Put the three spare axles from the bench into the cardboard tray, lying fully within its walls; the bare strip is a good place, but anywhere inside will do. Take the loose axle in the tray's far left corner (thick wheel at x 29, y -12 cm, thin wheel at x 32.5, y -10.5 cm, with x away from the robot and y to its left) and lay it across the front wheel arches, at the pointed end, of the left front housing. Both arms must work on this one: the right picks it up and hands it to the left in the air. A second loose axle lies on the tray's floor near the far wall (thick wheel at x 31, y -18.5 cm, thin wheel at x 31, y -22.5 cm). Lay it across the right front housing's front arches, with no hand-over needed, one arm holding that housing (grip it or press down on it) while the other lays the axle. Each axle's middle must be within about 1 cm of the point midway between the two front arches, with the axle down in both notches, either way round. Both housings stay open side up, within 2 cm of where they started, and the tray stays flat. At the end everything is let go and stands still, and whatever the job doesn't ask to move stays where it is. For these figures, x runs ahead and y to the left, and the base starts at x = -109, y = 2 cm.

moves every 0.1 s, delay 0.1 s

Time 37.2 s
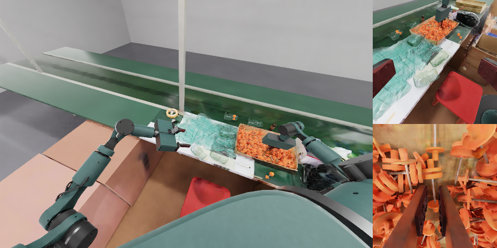C546 R648686370505599516594501467008e650612285 L504625345586547521524499403086e420608262 E479547

hold
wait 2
R500494500
R500488500
R501486500
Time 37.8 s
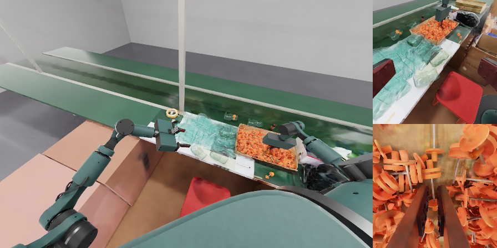C546 R649683371505598516594500467008e650611285 L504625345586547521524499403086e420608262 E479547

R500486500
R500486500
R500492500
R500492500500500500511
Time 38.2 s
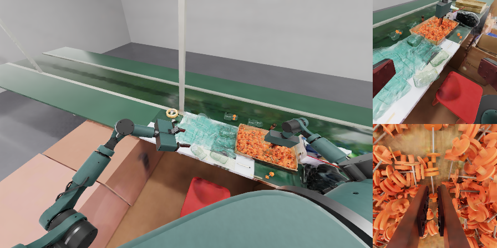C546 R649678370506598516594500467008e652609285 L504625345586547521524499403086e420608262 E479547

R500488500500500500511
R500487500
R500487500
R500490500
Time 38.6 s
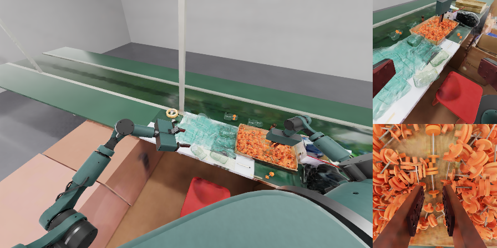C546 R649673370506599516594500467019e653608286 L504625345586547521524499403086e420608262 E479547

R500496500
hold
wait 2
R496502498e498503499
R486505492500503500500e491513494
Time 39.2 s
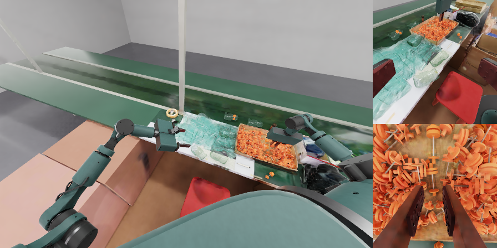C546 R647672370506598517594500465019e651611284 L504625345586547521524499403086e420608262 E479547

R475509483500506500500e482524488
R468511474500508500500e475532481
R467509466500513501500e468535474
R471506459501519501500e462536468
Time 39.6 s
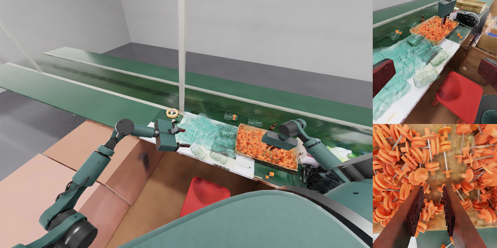C546 R636675360508598516588501453019e642620277 L504625345586547521524499403086e420608262 E479547

R479503452501523501500e458533462
R488500447500526501500e458527459
R496498445499527500500e460520460
R500497447499526500500e464514463
